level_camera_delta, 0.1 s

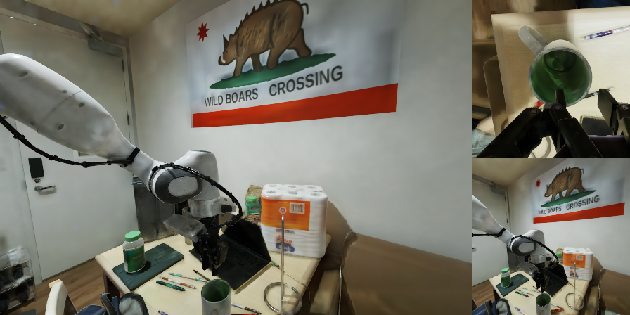R -83 392 510, 4 100 -5, -75 6 66, 40. Camera 599, 0 12 99, 100 2 0

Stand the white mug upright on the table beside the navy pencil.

R491487503503499502499
